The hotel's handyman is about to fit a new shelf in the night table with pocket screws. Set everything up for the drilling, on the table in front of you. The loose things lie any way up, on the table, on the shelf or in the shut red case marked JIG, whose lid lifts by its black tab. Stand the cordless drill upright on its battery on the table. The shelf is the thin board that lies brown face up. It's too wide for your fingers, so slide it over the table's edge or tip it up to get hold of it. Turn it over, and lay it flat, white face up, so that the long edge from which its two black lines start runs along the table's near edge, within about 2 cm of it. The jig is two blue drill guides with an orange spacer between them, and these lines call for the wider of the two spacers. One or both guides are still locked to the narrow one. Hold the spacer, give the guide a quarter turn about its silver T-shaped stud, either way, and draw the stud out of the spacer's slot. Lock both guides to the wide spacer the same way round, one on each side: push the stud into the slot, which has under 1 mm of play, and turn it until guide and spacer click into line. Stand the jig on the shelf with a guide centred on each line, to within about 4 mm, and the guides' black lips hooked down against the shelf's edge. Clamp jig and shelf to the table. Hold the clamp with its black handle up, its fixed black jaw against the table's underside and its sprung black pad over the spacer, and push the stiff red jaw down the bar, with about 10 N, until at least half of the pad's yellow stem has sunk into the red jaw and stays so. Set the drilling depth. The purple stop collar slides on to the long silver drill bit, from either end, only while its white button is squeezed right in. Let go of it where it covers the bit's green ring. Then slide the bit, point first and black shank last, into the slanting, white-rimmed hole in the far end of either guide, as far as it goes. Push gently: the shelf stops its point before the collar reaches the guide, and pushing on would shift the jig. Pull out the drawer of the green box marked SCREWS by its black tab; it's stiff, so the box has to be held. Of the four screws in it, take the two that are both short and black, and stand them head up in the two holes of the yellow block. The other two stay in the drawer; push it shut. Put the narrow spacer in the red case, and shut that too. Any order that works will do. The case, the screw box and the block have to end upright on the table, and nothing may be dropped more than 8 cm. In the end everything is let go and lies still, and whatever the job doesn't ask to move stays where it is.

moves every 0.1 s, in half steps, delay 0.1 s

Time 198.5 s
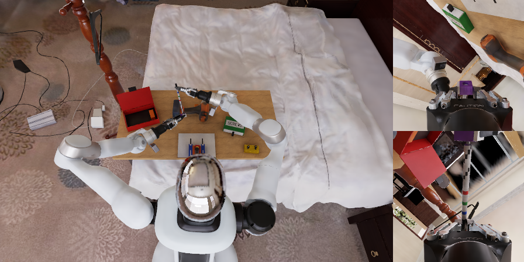C559 R467740461404484523494433426010e580717371 L480768436580498560457568559031e376704346

R502510496
R503514490
R505516484
R507518483
R507516483
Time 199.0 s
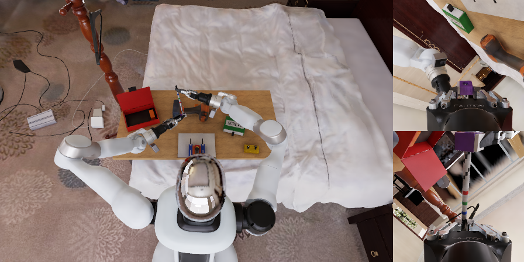C559 R467742459404484523494432427010e581718371 L480768436580498561457568559031e376704346

R507518485
R507520483
R507522480
R510526473
R510530471
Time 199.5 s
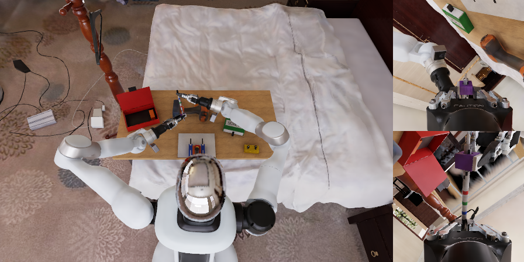C559 R469747455404484523494433426010e585719369 L480768436580498561457568559031e376704346

R510534469
R510534469
R512532469e514494493
R510532469e512492495
R510532469
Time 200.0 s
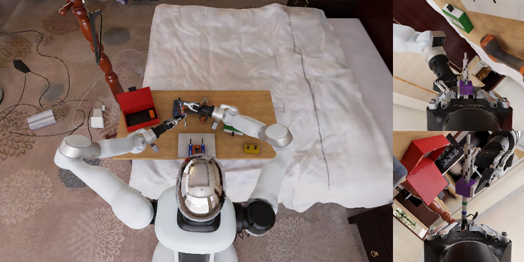C559 R471755448404484523494432427010e588720367 L480768436580498561457568559031e376704346

R510528469
R507518480
R503508492
hold
hold
